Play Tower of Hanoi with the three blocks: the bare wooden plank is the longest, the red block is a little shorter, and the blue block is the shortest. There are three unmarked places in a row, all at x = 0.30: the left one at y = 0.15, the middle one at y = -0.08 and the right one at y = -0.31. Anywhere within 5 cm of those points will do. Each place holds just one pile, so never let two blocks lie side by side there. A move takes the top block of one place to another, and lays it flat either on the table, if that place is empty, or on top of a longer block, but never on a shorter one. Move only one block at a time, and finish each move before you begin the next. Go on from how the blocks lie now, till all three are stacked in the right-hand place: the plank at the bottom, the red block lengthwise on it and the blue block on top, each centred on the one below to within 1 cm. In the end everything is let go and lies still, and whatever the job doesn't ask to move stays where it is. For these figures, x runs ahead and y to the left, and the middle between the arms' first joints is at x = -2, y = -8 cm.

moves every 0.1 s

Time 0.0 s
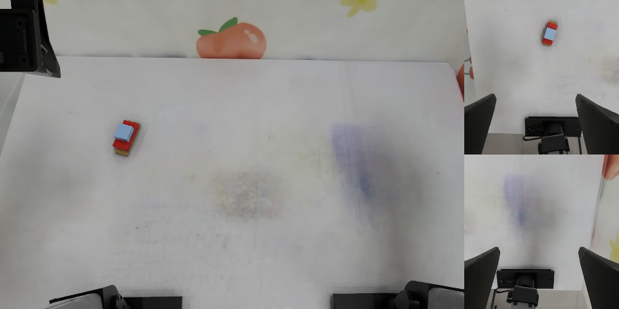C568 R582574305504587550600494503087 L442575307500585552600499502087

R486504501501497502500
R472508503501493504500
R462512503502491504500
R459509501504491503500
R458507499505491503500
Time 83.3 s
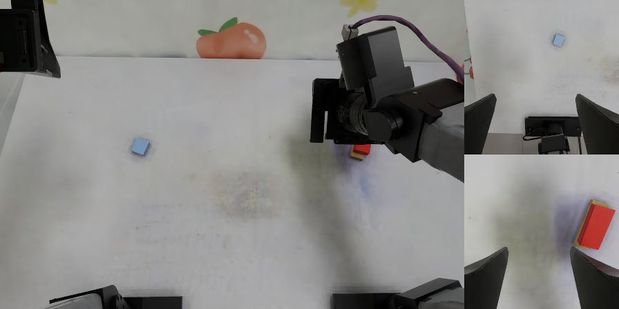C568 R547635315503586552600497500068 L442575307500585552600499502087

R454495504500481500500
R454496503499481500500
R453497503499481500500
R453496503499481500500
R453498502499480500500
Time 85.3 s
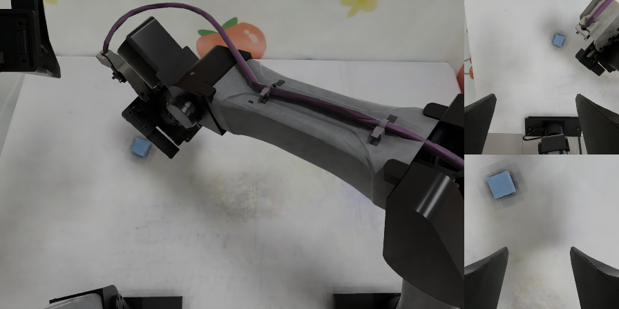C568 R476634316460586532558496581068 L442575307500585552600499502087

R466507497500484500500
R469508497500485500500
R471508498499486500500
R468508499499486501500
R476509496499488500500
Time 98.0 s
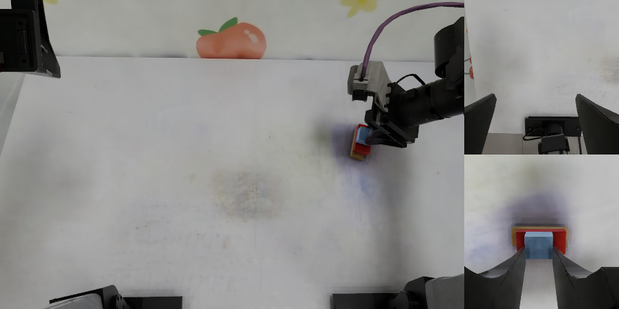C568 R567642318450585518530498595029 L442575307500585552600499502087

R504503502
R503503502
R502503502
R502503502
R502503502
R502503502
R502503502
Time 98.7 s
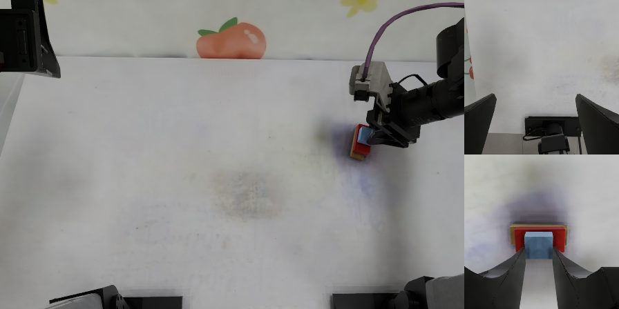C568 R568642318450585518530497595029 L442575307500585552600499502087

R501502502
R501501502
R500499503
R500499502
hold
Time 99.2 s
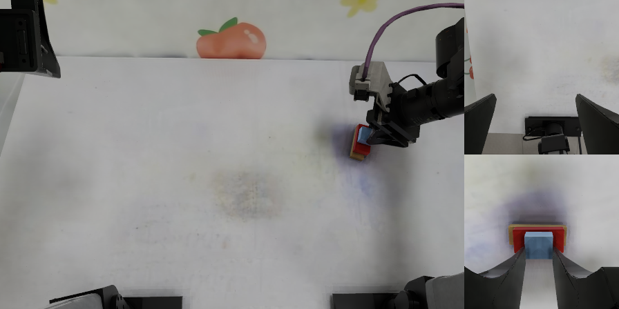C568 R568642318450585517530498595029 L442575307500585552600499502087

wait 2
R500501500
R500502499
R499502499500500500524
R499502498499500500524
R499502498499500500520
R499502498
R499502498
R499502498
R500502498
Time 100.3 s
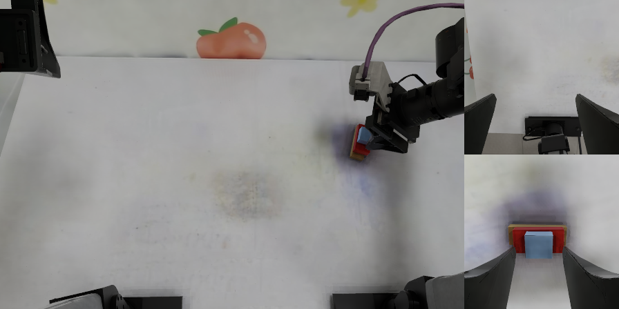C568 R568643318450585517530498595051 L442575307500585552600499502087

R499487498500500500517
R499472498500500500517
R502458501501500500528
R504449508505500499520
R508448508507500499511
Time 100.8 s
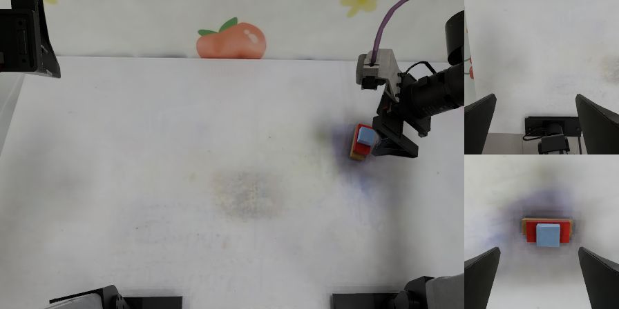C568 R568633316449585512530504595087 L442575307500585552600499502087

R512450505507500499500
R516457502507500499500
R516461502507500499500
R511471502507499499500
R505480503507499499500
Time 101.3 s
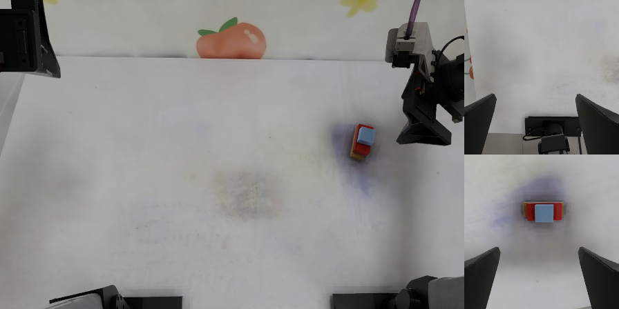C568 R573621317450585514531502595087 L442575307500585552600499502087

R502486502505499499500
R501487501505499499500
R501487501505499499500
R501488501505500499500
R501490501504500499500
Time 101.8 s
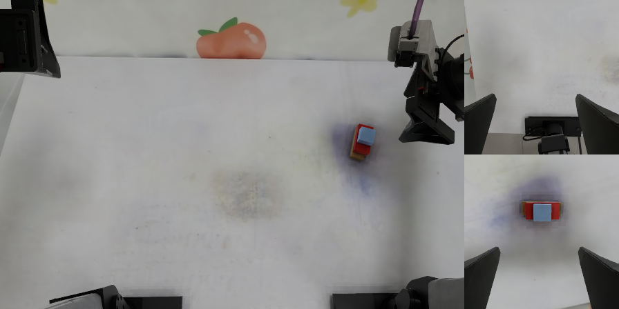C568 R573619317450585516530499596087 L442575307500585552600499502087

R501493501
R501498501
hold
hold
hold
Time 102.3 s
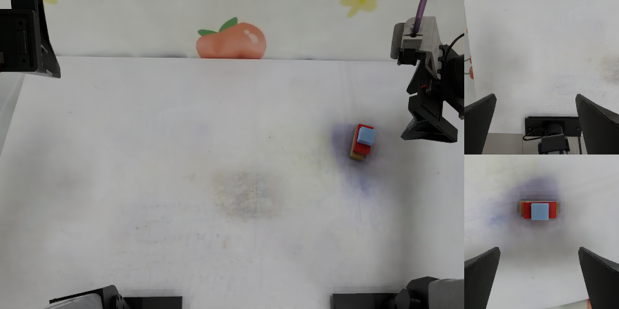C568 R573618317451585518530497595087 L442575307500585552600499502087

hold
hold
hold
hold
hold
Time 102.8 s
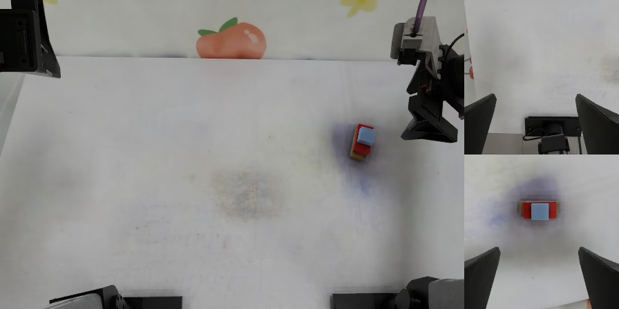C568 R573618317451585518530497595087 L442575307500585552600499502087

hold
hold
hold
hold
hold
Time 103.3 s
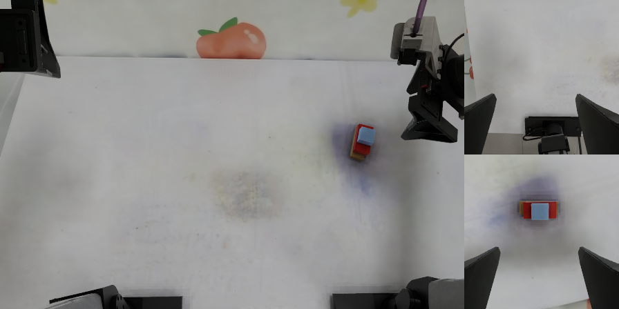C568 R573618317451585518530497595087 L442575307500585552600499502087

done
